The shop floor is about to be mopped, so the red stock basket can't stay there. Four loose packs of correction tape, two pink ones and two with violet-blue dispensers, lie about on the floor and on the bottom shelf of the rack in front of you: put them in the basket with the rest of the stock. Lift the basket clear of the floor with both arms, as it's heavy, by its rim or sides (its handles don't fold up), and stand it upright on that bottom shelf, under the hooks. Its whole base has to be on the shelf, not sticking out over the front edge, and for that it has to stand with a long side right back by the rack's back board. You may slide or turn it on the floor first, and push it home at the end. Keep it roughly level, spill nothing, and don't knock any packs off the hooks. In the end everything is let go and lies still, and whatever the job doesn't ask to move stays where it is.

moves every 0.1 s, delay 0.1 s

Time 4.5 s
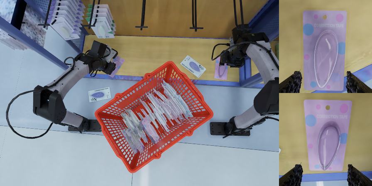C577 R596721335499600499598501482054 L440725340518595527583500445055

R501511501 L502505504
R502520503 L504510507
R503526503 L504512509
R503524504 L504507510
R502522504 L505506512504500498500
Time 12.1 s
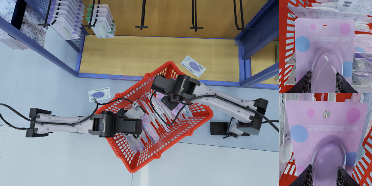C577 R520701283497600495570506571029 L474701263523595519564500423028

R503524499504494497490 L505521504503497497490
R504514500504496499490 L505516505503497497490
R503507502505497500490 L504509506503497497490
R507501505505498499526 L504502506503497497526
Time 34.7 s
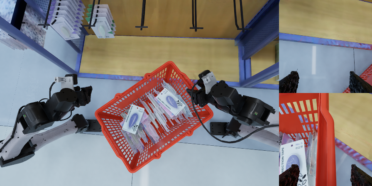C577 R542684298448567552581521555062 L425674297520574564597478494061

R491507504502500503500
R493507503
R495508502501500501460
R496508501500500501460
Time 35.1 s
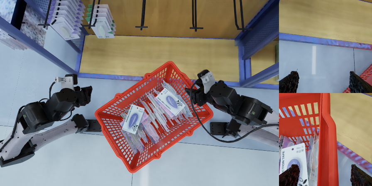C577 R541684299446565554581522555053 L425674297520574564597478494061

R496509501500500501464
R497507500500500500484
R497503500500500501493
R497500500
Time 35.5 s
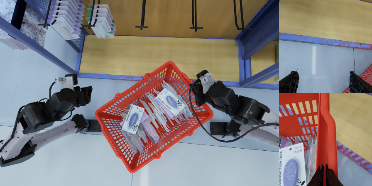C577 R541686299447565554581521554005 L425674297520574564597478494061

R497500499
R498500499
R498497493499501501495
R498494488499504501495
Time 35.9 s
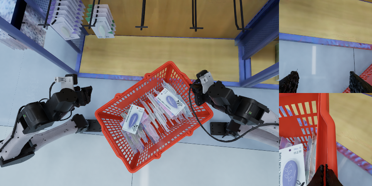C577 R540686299447565555582521554004 L425674297520574564597478494061

R498494482499508501500
R500493479500511501500
R504493482500516500500
R507493486501520500498
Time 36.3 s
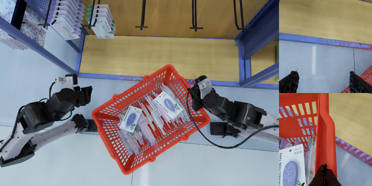C577 R538686293449564558584522550003 L425674297520574564597478494061

R509492492501523499497
R511490498502527500498
R512489503502529501497
R514489507503531502497
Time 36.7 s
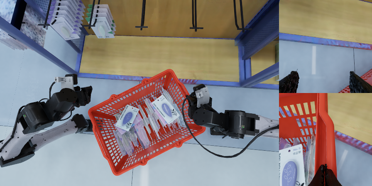C577 R535686286459565564590519538004 L425674297520574564597478494061

R515490508503531502497
R516491509504532502497
R517491511504532501497
R518491513505532501497
